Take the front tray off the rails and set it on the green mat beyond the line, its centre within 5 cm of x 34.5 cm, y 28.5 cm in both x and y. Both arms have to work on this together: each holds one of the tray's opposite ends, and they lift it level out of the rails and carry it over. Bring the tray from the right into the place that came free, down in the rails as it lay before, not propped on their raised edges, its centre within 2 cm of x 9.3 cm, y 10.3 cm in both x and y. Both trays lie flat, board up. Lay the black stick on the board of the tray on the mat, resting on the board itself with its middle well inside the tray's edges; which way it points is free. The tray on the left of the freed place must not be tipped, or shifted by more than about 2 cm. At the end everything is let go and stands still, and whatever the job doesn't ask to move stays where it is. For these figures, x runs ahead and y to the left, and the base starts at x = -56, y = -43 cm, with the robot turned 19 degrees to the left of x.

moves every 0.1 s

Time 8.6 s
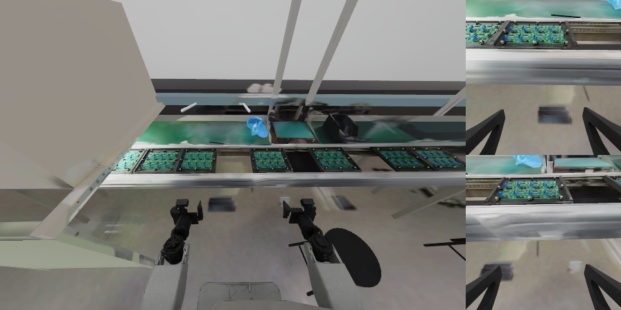C545 R579657324500534594600500500089e574647164 L452657321496535594600500504089e464647162 E500544

R500493500e500493500 L500493500e500493500 B500500501
R500485500e499486500 L499486500e498486500
R500479500e499480500 L499480500e499480500
R500477500e499478500 L499478500e499478500
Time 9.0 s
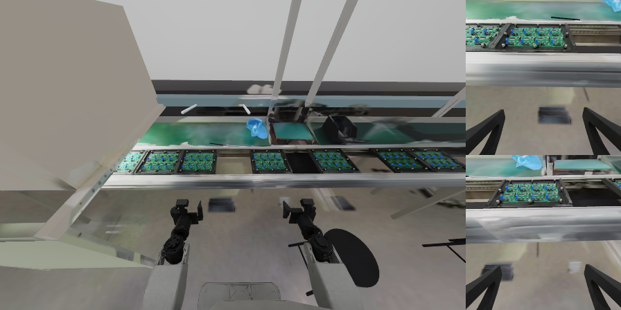C545 R577655326501534594600500499089e570646167 L450656326497535594600500503089e460645167 E500544

R500477500e500478500 L499477500e499478500
R500477500e500478500 L499477500e499478500
R500477500e500478500 L500477500e499478500
R500477500e500477500 L500477500e499477500
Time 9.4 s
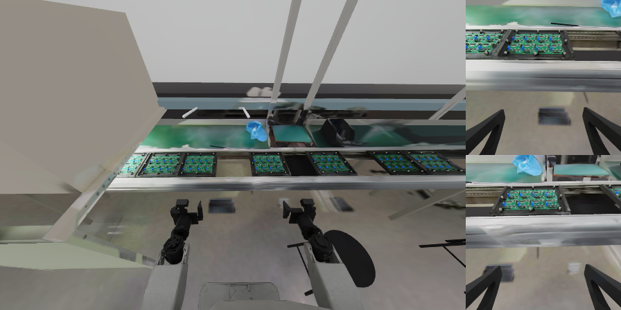C545 R577655325501534594600500499089e570645165 L451655324497535594600500503089e461645165 E500544

R500477500e499477500 L500477500e499477500
R500477500e500477500 L499477500e499477500
R500478500e500478500 L499477500e498478500
R500478500e500478500 L500477500e499478500
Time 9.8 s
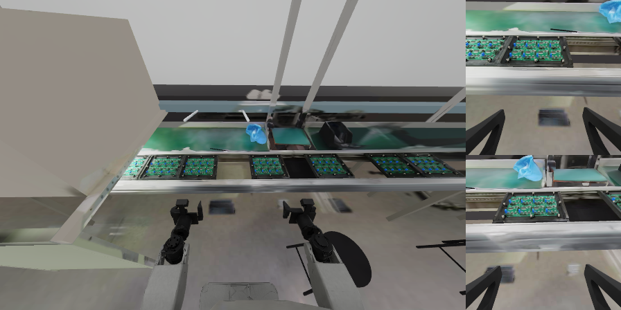C544 R577655323499534594600500500089e572645163 L450655320496535594600500504089e462645161 E500544

R500478500e499478500 L500477500e499478500
R500477500e500477500 L500477500e499477500
R500477500e500477500 L499477500e499477500
R500477500e500477500 L499477500e499478500
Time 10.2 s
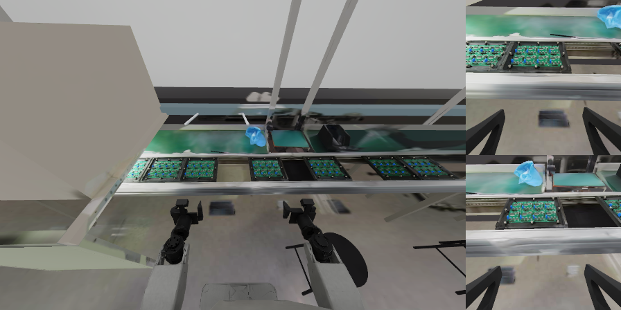C544 R579654327500534594600500500089e573644168 L452654326497535594600500504089e463644167 E500544

R500478500e500478500 L500477500e499478500
R500478500e500478500 L500477500e499478500
R500478500e500477500 L499477500e499478500
R500477500e500477500 L499477500e499478500
